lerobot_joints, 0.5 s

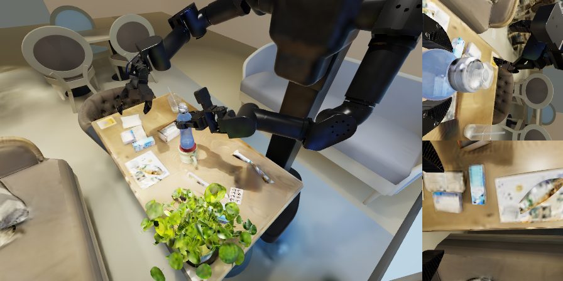R joints -39 -64 54 -90 22 30 56, 516 -486 235, 34 -18 -92, 93 -8 35, 105. L joints -29 7 -64 -86 17 24 -18, 367 -278 251, 20 -90 -39, -98 -21 0, 67. Camera 709 308 752, -48 -54 -69, -75 66 0
{"right_j1.pos": -39.5, "right_j2.pos": -64.2, "right_j3.pos": 53.6, "right_j4.pos": -90.3, "right_j5.pos": 21.7, "right_j6.pos": 30.2, "right_j7.pos": 55.9, "right_grip.pos": 100, "left_j1.pos": -29.2, "left_j2.pos": 6.9, "left_j3.pos": -63.8, "left_j4.pos": -86.1, "left_j5.pos": 17.4, "left_j6.pos": 23.8, "left_j7.pos": -17.7, "left_grip.pos": 64}

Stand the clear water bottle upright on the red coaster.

{"right_j1.pos": -40.4, "right_j2.pos": -63.5, "right_j3.pos": 53.7, "right_j4.pos": -87.2, "right_j5.pos": 22.4, "right_j6.pos": 28.0, "right_j7.pos": 55.1, "right_grip.pos": 100, "left_j1.pos": -31.5, "left_j2.pos": 7.8, "left_j3.pos": -66.4, "left_j4.pos": -85.9, "left_j5.pos": 20.8, "left_j6.pos": 22.8, "left_j7.pos": -15.4, "left_grip.pos": 38}
